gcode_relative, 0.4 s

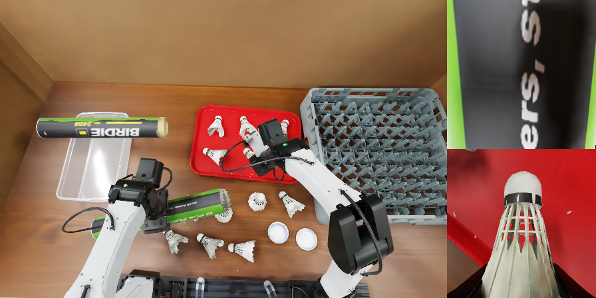R 391 -66 80, 24 20 -95, 62 -79 -1, 41. L 200 228 123, -1 -5 -100, 98 18 -2, 67. Camera 75 54 891, 41 0 -91, 3 -100 1

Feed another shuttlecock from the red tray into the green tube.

T1 G91 G1 X0.7 Y-1.0 Z-2.7 A0.0 B0.3 C-0.5 S36.7
T2 G91 G1 X0.0 Y0.0 Z0.0 A0.0 B0.0 C0.0 S26.1
